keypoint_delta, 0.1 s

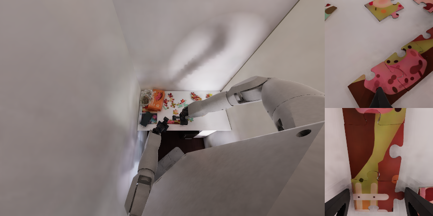R 192 969 324, 0 100 -2, 3 2 100, 60. L 37 967 313, 47 62 62, 79 1 -61, 0. Base. Head -38 65. Camera 983, 0 90 44, 100 0 0

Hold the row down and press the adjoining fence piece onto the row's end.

R500500500500500504500500496 L500501498500500499500500499 B500500500 E500499
